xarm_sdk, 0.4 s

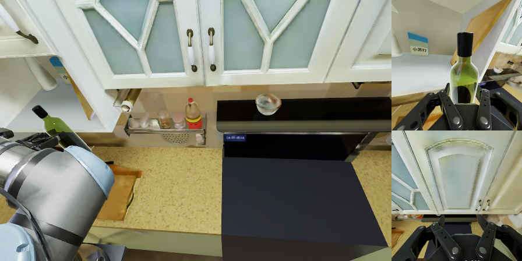R 370 -528 1194, 84 1 -55, 1 -100 0, 87. L 445 631 742, 87 -39 -31, -34 -92 20, 68. Camera -2 -1 1292, 64 14 -76, 9 -99 -11
right.set_servo_cartesian([369.7, -527.7, 1194.0, 179.9, -56.7, 0.6])
right.set_gripper_position(849)
left.set_servo_cartesian([445.2, 630.6, 741.6, 147.5, -68.4, 10.1])
left.set_gripper_position(656)

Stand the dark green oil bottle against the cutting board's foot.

left.set_servo_cartesian([437.8, 688.4, 862.7, 145.2, -71.9, 13.0])
left.set_gripper_position(271)
